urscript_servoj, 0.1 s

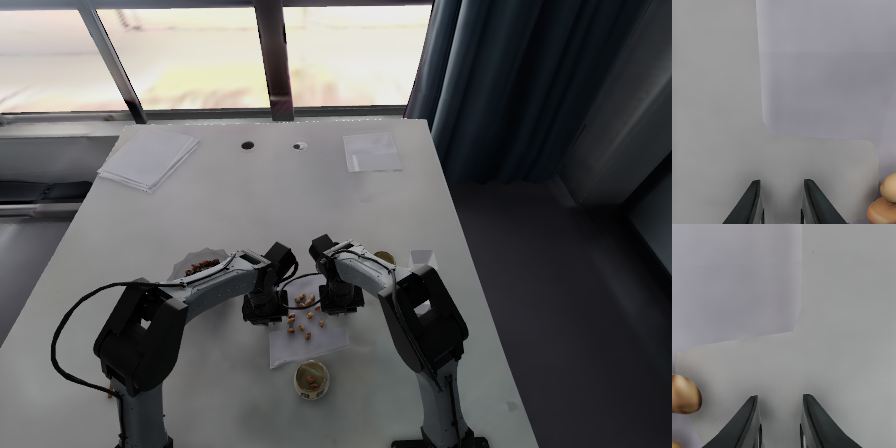R joints 30 118 82 -55 -1 25, 322 -91 13, -1 1 -100, 9 -100 -1, 20. L joints -32 115 78 -53 0 -38, 304 85 13, -1 -1 -100, 9 -100 0, 20. Camera -71 -62 857, 63 -2 -78, -4 -100 0
servoj([0.5245, 2.0509, 1.4290, -0.9584, -0.0139, 0.4312]) # right
rq_move(202) # right
servoj([-0.5643, 2.0058, 1.3597, -0.9330, 0.0082, -0.6578]) # left
rq_move(203) # left

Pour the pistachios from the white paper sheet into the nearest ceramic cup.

servoj([0.5214, 2.0600, 1.4339, -0.9684, -0.0036, 0.4284]) # right
rq_move(218) # right
servoj([-0.5645, 2.0062, 1.3604, -0.9335, 0.0093, -0.6594]) # left
rq_move(218) # left
